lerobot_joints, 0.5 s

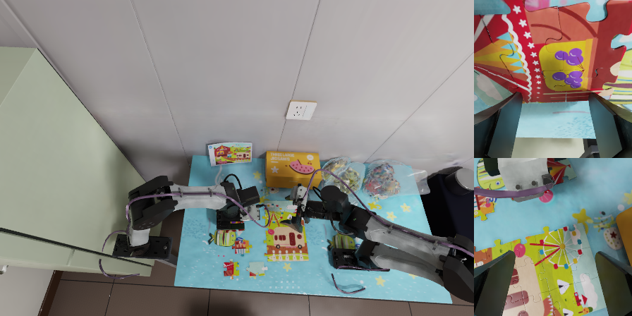R joints 53 60 23 8 -22 -11, 140 -118 115, 19 88 -45, 98 -21 -1, 87. L joints -68 112 71 -48 0 18, 127 114 14, 0 -2 -100, -100 -7 1, 72. Camera -126 46 1001, 47 2 -88, 6 -100 1
{"right_j1.pos": 52.9, "right_j2.pos": 60.5, "right_j3.pos": 23.2, "right_j4.pos": 8.5, "right_j5.pos": -22.0, "right_j6.pos": -11.4, "right_grip.pos": 100, "left_j1.pos": -67.8, "left_j2.pos": 112.1, "left_j3.pos": 71.1, "left_j4.pos": -48.4, "left_j5.pos": 0.4, "left_j6.pos": 18.4, "left_grip.pos": 83}

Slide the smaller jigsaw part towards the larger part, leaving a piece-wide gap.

{"right_j1.pos": 52.9, "right_j2.pos": 60.5, "right_j3.pos": 23.2, "right_j4.pos": 8.5, "right_j5.pos": -22.0, "right_j6.pos": -11.4, "right_grip.pos": 100, "left_j1.pos": -68.3, "left_j2.pos": 114.0, "left_j3.pos": 72.5, "left_j4.pos": -49.0, "left_j5.pos": 0.2, "left_j6.pos": 18.4, "left_grip.pos": 83}
